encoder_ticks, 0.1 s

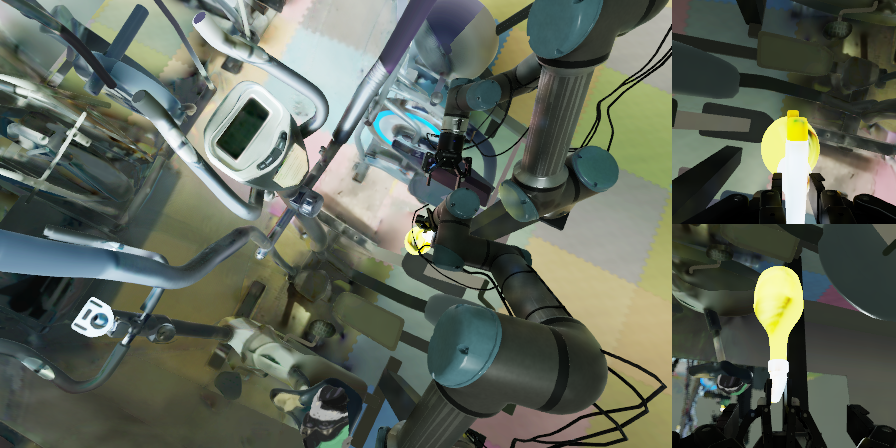R joints 48 -58 136 -106 -63 -167, 276 -292 952, -29 86 -43, -95 -32 0, 88. L joints 12 -51 107 -146 -90 3, 249 -161 910, 0 1 -100, 99 15 0, 25. Camera 410 191 2052, 10 -20 -97, -89 -45 0
2597,1386,3596,839,1327,154,88,2180,1472,3264,386,1023,2085,25

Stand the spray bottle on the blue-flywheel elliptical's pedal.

2597,1386,3596,839,1327,154,88,2173,1443,3163,517,1022,1971,0
